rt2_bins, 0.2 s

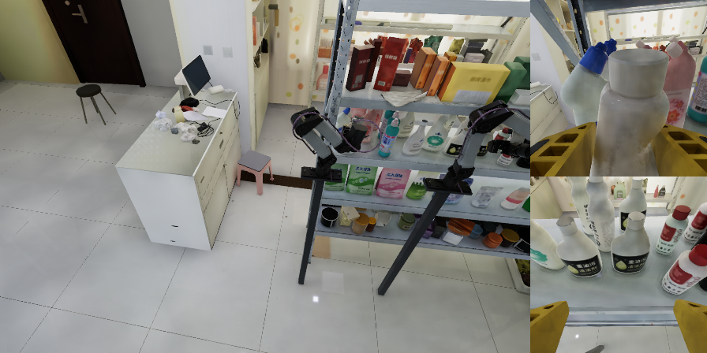R 136 -530 178, 87 0 -50, 0 -100 0, 94. L 208 173 174, 100 -2 -5, -2 -100 -5, 48. Camera -1119 448 1031, 72 10 -69, 14 -99 0

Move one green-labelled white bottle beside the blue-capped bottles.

0 128 128 128 128 128 128 1 128 127 129 128 128 126 52
